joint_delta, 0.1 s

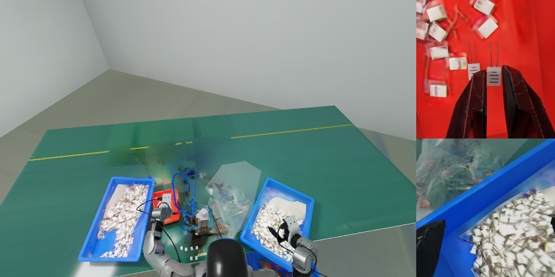R joints 1 -44 -49 -39 9 81 76, 229 -272 197, 72 37 -59, 40 -91 -9, 82. L joints -46 56 -27 28 -77 63 18, 347 276 29, 42 4 -91, 11 -99 0, 9. Camera -49 69 1094, 67 -1 -74, 1 -100 2

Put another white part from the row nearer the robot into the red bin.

L483495501510506495502491
